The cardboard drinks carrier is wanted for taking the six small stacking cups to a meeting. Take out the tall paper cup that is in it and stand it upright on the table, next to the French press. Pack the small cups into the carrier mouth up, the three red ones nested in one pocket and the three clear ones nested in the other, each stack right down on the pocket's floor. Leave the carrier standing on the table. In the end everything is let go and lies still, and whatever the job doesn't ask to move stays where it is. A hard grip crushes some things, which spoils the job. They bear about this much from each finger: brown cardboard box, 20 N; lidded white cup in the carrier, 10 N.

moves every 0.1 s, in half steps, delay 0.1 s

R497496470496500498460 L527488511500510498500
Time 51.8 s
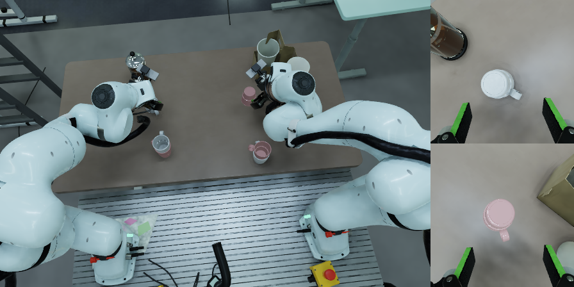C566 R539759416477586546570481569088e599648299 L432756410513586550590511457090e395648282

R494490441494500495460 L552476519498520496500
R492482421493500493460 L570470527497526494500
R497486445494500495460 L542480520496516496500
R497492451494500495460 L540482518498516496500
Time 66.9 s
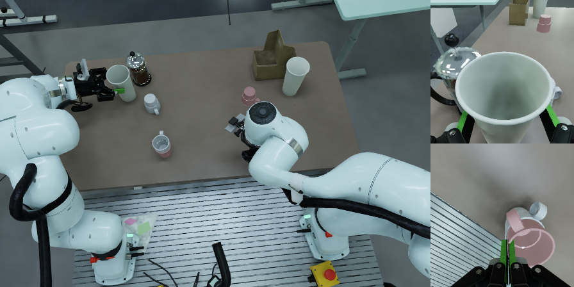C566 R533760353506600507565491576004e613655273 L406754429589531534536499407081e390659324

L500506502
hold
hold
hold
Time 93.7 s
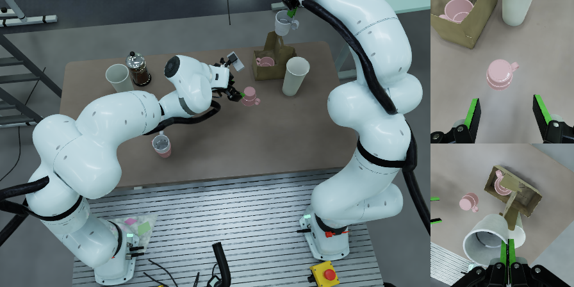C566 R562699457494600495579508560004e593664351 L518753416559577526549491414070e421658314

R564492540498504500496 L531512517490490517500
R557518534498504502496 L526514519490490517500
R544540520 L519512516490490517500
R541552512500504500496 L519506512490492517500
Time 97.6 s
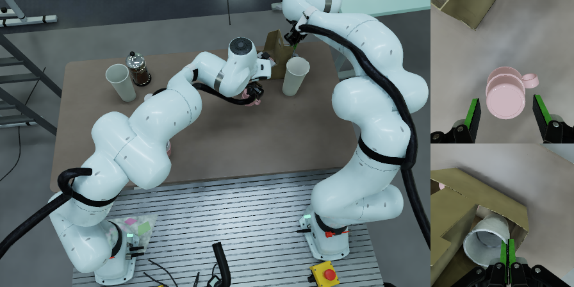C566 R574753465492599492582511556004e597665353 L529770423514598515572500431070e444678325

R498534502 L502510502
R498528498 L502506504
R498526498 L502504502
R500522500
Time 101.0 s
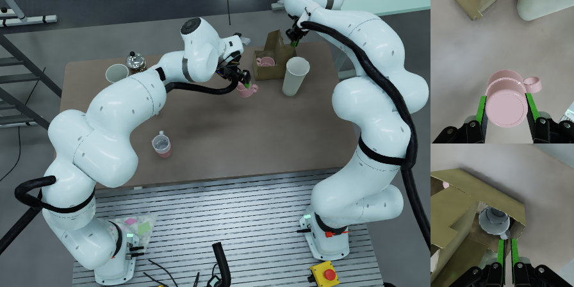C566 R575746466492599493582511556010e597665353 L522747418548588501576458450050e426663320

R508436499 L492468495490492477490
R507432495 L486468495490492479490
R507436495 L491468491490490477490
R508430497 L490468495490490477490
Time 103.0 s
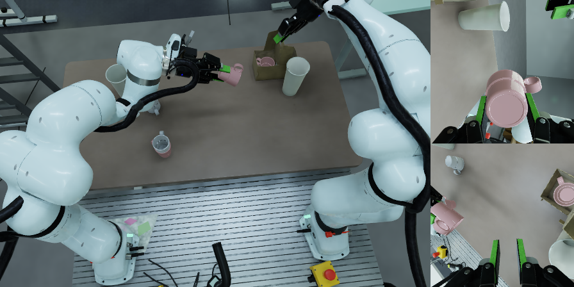C566 R549707436447585493568547557025e597650322 L506717409593537502537407499050e405651305

R457484462502500520500 L490470499492492481490
R449478447502500524500 L484464496490490477490
R468484461503500514500 L488472495496494483490
R467486467502500516500 L492474497496492483490
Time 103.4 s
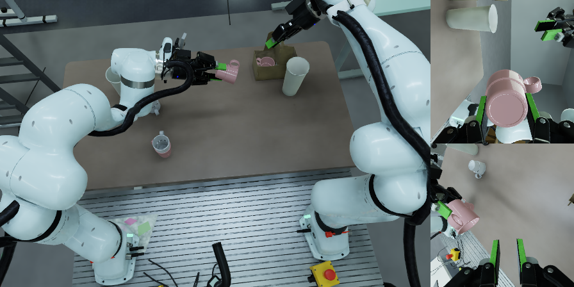C566 R541703427437577493561555557025e596649313 L504713408596526505526404507050e403651302

R461484462502502520500 L492474499492490481490
R451476447502502524500 L486470497490490477490
R468484461502502516500 L490474497495494485490
R467486465502500516500 L494478501495494485490
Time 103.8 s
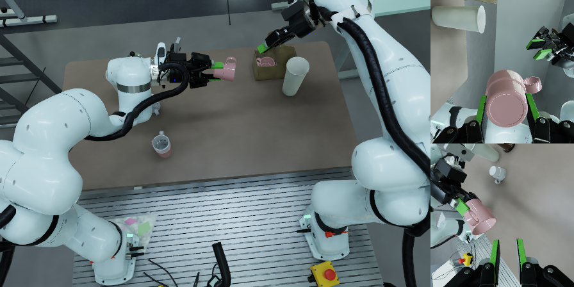C566 R533699419427568494553562557025e595648305 L502710407598515510513402514050e401650299

R461486464502500520500 L496476504492492481490
R456478454502502522500 L492476499492490479490
R468482461502502516500 L492480499496492483490
R477488472503502514500 L494478499495492485490
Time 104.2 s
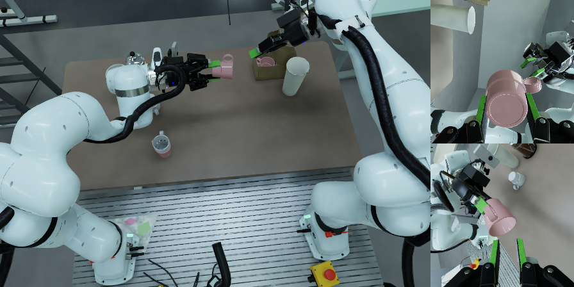C566 R525695412419558495545568558025e595648297 L500707406599505515501402521050e400650298

R480492480501500514500 L498482502495494487490
R482492480501502514500 L498486504497494488490
R486492483501500510500 L498484504499496490490
R489494487503502508500 L498486504499496492490
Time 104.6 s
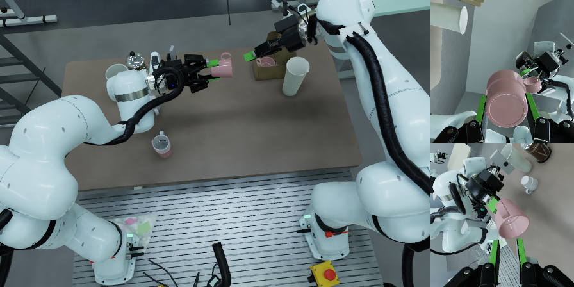C566 R521694407414551495539572558025e595649293 L500706406598498519493403525050e400649297

R491494489501502508500 L498486502499496492490
R491496489501502508500 L498484502499496492490
R491496487501500506500 L498486502499498492490
R493496491 L498486504501498494490
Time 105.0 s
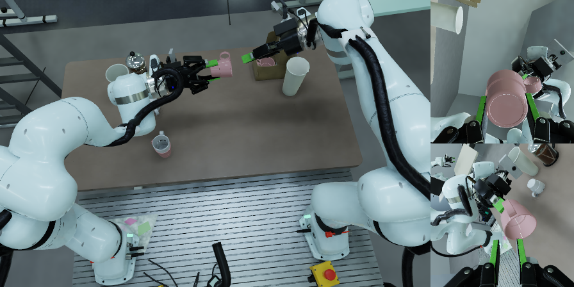C566 R519693405412547495535573558025e596649291 L500705406598494521488405527050e399649296

R495496493502502518500 L497486506494492483490
R496496496503502532500 L498484504487486471490
R500502496502502524500 L500488500492490479490
R502500498501500508500 L500490502501496494490
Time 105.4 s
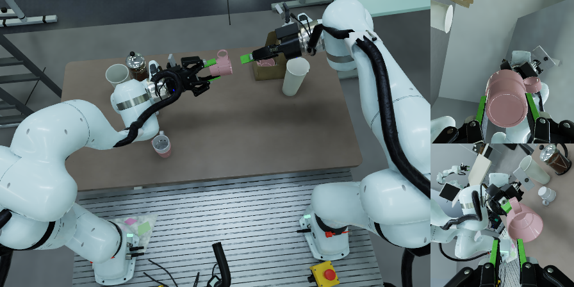C566 R518692404406534496526577559025e597649290 L499705406595484527475409533050e399649296

R496492500 L497484510
L499488506
R502504500 L500492504
L500490504
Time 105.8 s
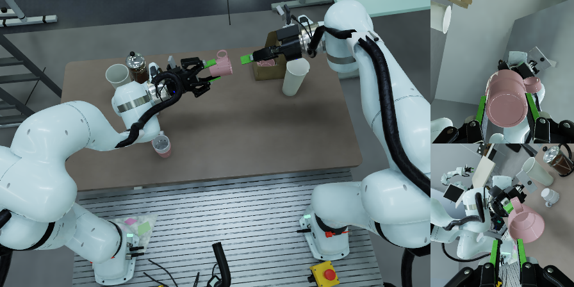C566 R517692404406533496524577559025e597649290 L499704406594483528474409533050e399649296

L500492504
L500496502
hold
hold
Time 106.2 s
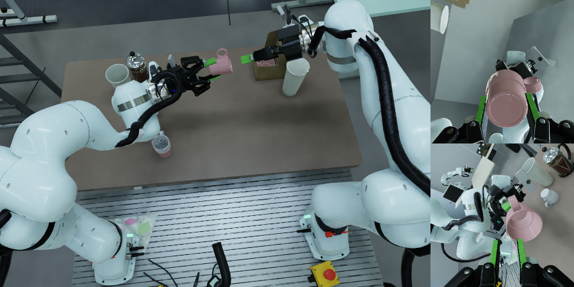C566 R518692404406533496524577559025e597649290 L499703406594483528474409532050e399649296

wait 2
R478504502
R459508504500500498500
R461510504
R473508505
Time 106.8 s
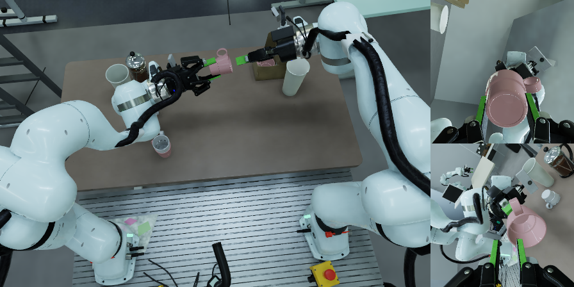C566 R513693404406534496525576560025e597649290 L499703406594483528474409532050e399649296

R480506504
R474508503
R480506504
R489504505
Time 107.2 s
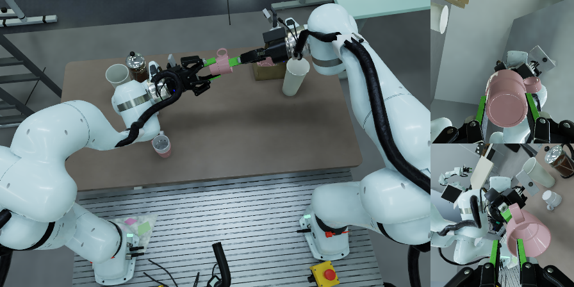C566 R508694404406534496525577559025e596649292 L499703406594483528474409532050e399649296

R490504503
R484506502
R488504503
R490502503
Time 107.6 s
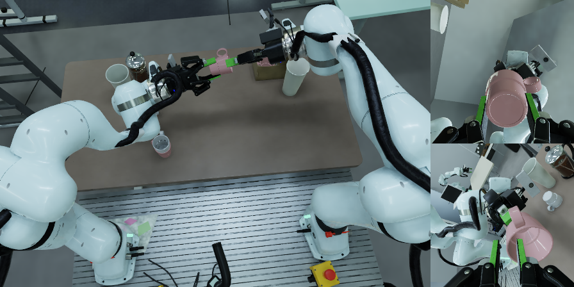C566 R506695404406534496525577559025e596649292 L499703406594483528474409532050e399649296

R490502503
R490504503500500500474
R494502503500500500474
R498500502500500500477
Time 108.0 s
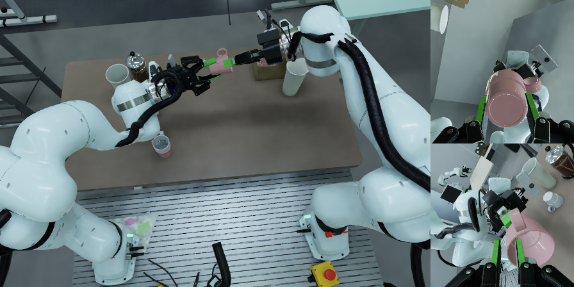C566 R504696404406534496525577559017e596649293 L499703406594483528474409532050e399649296

R496500502500500500487
R496502502500500500495
R496502502500500500495
R498502502500500500495
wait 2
L500500498500500498520
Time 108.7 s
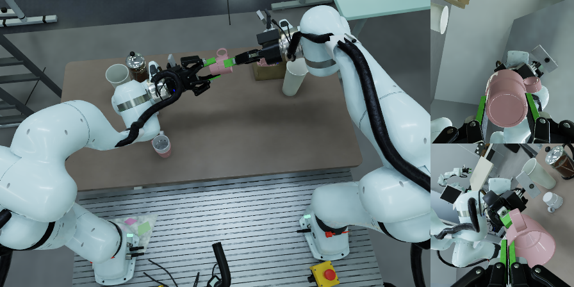C566 R504696404406534497525576559004e596649293 L499703407594483528474409532050e399649296

L500498498500500498520
L500498498500500498520
L498502500500500502514
R524490502 L468510495500498502505
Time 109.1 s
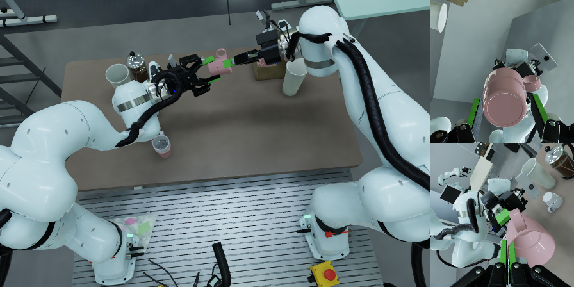C566 R503696404406534497525576559004e596649293 L499703406594482528473409532068e399649295

R544486502 L441512484500500502500
R556490505499498494495 L429526485500502516500
R552500507499500490495 L440534492503506528500
R536518518500500480495 L453536508502506538500
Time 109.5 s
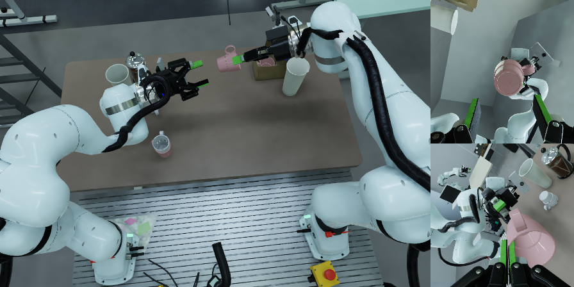C566 R512694406407536497527576559004e596649293 L489707404596489527480407531070e396649292

R528530523501500474495 L457538508502506538500
R520532526501500474495 L451544507501504534500
R516528526502502478495 L447546507499504528500
R518526522502502480495 L443550507500504524500
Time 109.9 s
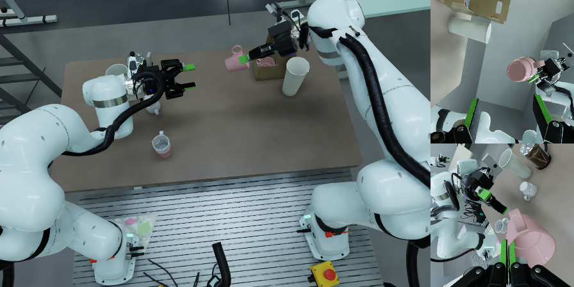C566 R517700411414550498539570560004e596649296 L479715406596513524506405529070e394648289

R523538528500500480495 L443550509501504526500
R528548539500500478495 L445548509501504528500
R532552543500500480495 L451544509499504526500
R528546541502500480495 L449544509499504526500
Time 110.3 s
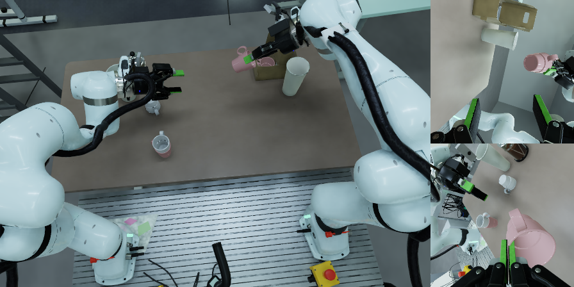C566 R522708417422562499549563560004e595648301 L468725408592531522525407528070e393649289

R529544537502502478495 L447550509501504528500
R525540535500502480495 L455540508502504524500
R525542535500500480495 L455538508501504526500
R528544539500500476495 L449544509501504532500
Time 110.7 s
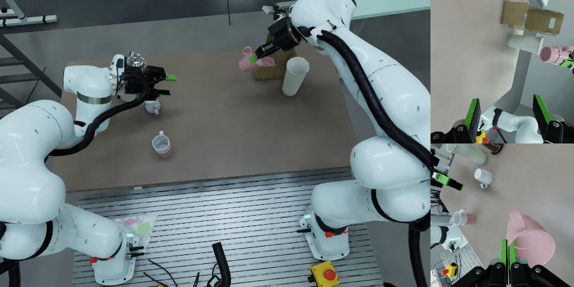C566 R527717425431572500557555561004e595648309 L458734409586547520542413525070e393649291

R523534530500502480495 L461534506500502524500
R519532530500502480495 L465532505500504524500
R527538533502502476495 L455544506501504534500
R530546543503502470495 L445546511502504540500
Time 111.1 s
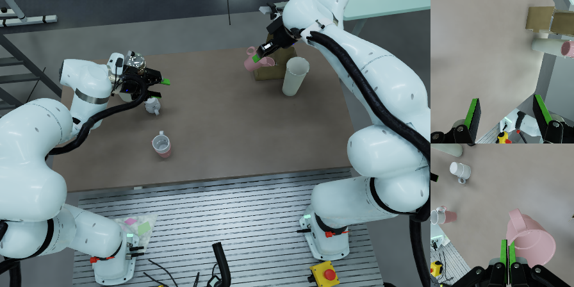C566 R532725431443582501566545560004e594649316 L449742411575563519559423523070e394649291

R524542544501502470495 L451540507502504538500
R522528540501502470495 L457538506502504538500
R519522536501500470495 L461536506500504538500
R512514523502500482495 L478520504500502524500
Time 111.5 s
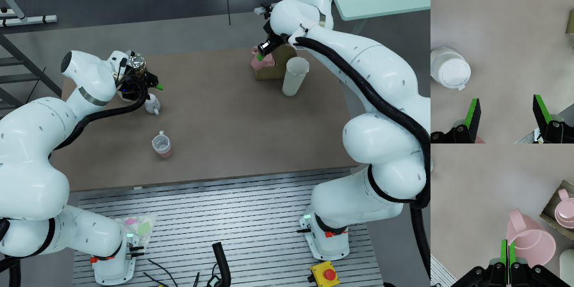C566 R537733440461592502574530561004e594651324 L439750412555581519579442518070e395649292

R508510521502502482495 L478518504500502524500
R514508521502502480495 L476518502501504526500
R508506521500502480495 L480518502501502526500
R504508518500502484495 L484514500502500522500
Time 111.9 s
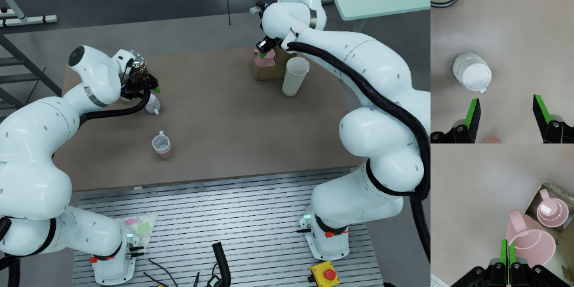C566 R539736444474596504577519560004e593652329 L435753413540590518589457516070e396649293

R511504515500502482495 L482516502502500524500
R509504513502500480495 L484514500500502524500
R503502508501500488495 L490510501500502516500
R507504511502502484495 L486508503500502522500
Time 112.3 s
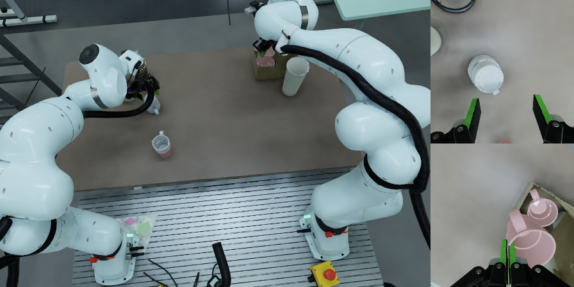C566 R540737447485599504579510560004e591654334 L432756413526595519595471514070e397649293

R511504511500502476495 L484510502501502530500
R503502510500502480495 L490508503501500526500
R501500508500502482495 L492506501501502526500
R511498507502502476495 L486506501503504532500
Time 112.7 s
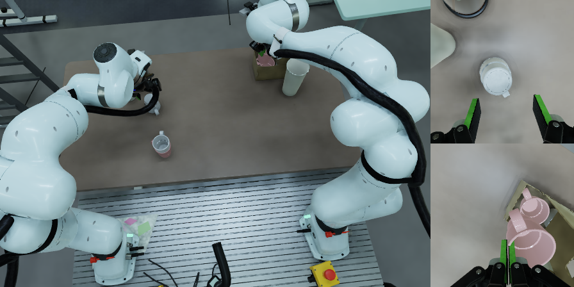C566 R540738449497600505580500560004e590656337 L431757414510597520599488511070e398649294

R504498502502502480495 L496504502502502524500
R496500502501502494495 L500502502499498508500
R510498503 L490504501
R508498501 L494502499
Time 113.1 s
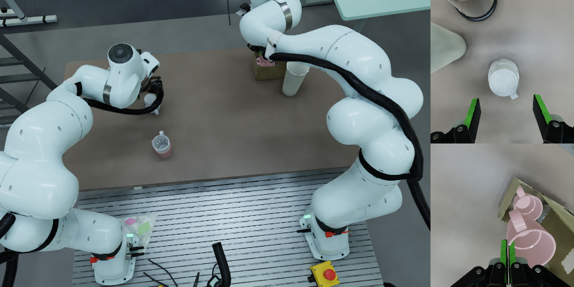C566 R541738450506600505580492559004e588657339 L430757414498598521599500510070e400649295

hold
hold
R504498498
R504498498
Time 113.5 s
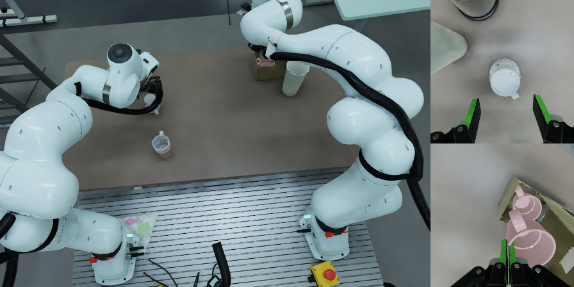C566 R541738450506600505580492559004e588657339 L429757414498598521599500510070e399649295

hold
hold
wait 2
R506516517502500498495 L499524506
R515534534502502496495 L501550510
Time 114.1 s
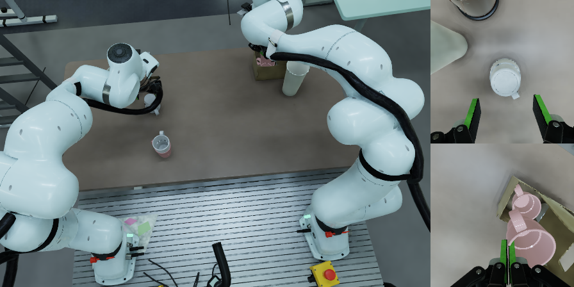C566 R542738450507600505580492559004e588657339 L429758414498598520599500510070e400649296

R513554533 L501562514
R506560521 L499554514
R501550508 L497530510
R502544502 L497520506
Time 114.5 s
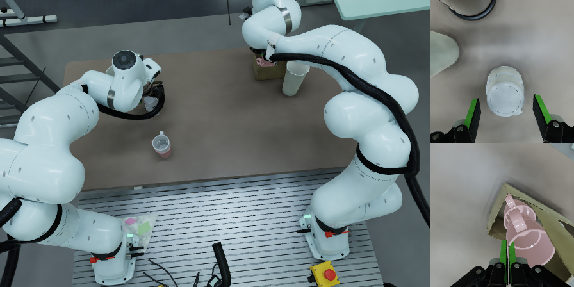C566 R544748454508600506581490558004e588659344 L429769416498598520599500510070e401651303

R500534504 L500512504
R500528504 L500508502
R500522504 L500506502
R500522502 L500506502
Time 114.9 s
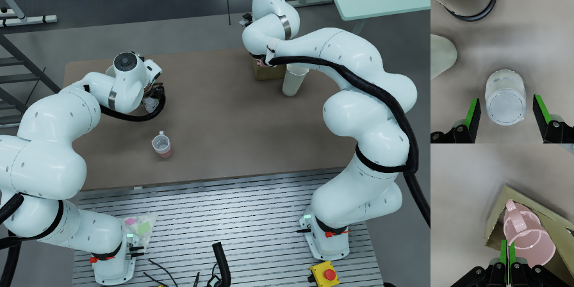C566 R545755455508600506581490558004e588660345 L429771417498598520599500510070e401651305

R498520504 L500504502
R498516504 L498504502
R498512502
R500512502 L498502500502500500460
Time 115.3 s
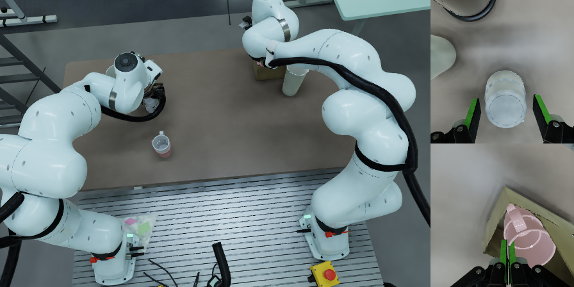C566 R545758455508600506581490558004e588661346 L429772417498598520599500510070e401651306

R500510502 L500502500502500500460
R500512502 L500504500500500500460
R498512502 L500504500500500502460
R498510502 L500502502500500502460
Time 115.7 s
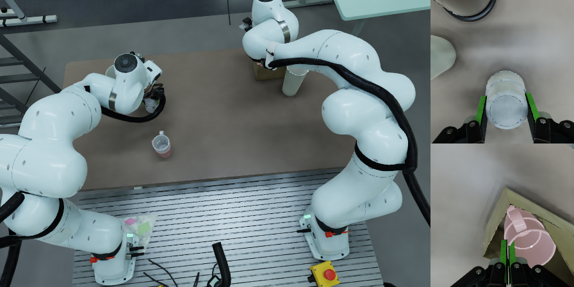C566 R545760455508599506581490558004e588661346 L429773417498598520599500510050e401651306

R500508500 L500502500500500500460
R500508500 L500502500500500500460
R500508500
R500508500
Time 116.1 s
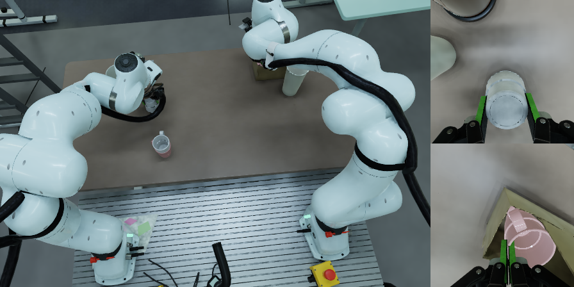C566 R545760455508599506581490558004e588661346 L429773417498598520599500510050e401651306

R500508500
R500508500
R500508500
R500508500
R500508500
R500508500
R500508500
R500508500
R500506500498500500514 L500472496
R500504500498500500506 L503442494502500498490
R500504500498500500506 L505416490
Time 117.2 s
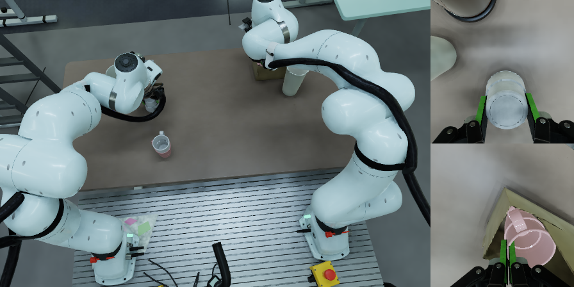C566 R545761455508599506581490558009e588661347 L429770417498598521599500510050e401651305

R498494504 L503446490
R498490502 L519460492503504486490
R498492500 L537456495508508475490
R498492500 L531448491508508477490
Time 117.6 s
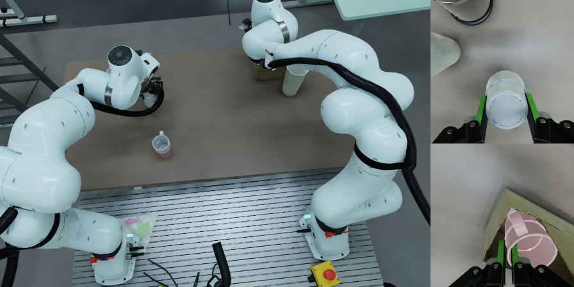C566 R545761455508600506581490558010e587661347 L432759416504597523599494509050e400649297

R496466498 L527460487508508481490
R494438495 L535474495510508479490
R495428493 L534476497510508477490
R479440490 L531470493508508477490
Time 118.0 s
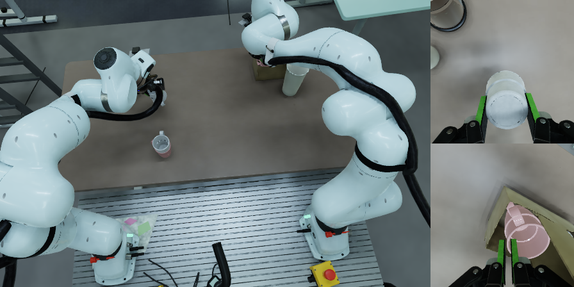C566 R544753455508599506581490558010e587660345 L439752415520594529598479503050e398649291

R463454490 L535468493508508475490
R455454488500500502500 L537470493510508477490
R468460481495504512515 L545464492510508479490
R482472476490508521515 L555454493510506477490
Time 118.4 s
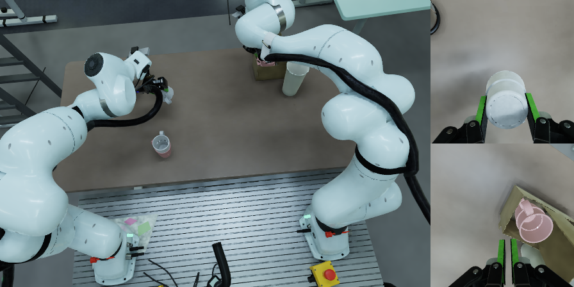C566 R537742452507600505581492558011e586659343 L445747414535587534593464496050e396648287

R487476473490510525513 L563448492510508475490
R490486481495506514500 L539468494508506485490
R489484473495504514500 L537468493508506485490
R487478469490508521500 L549458493508506481490
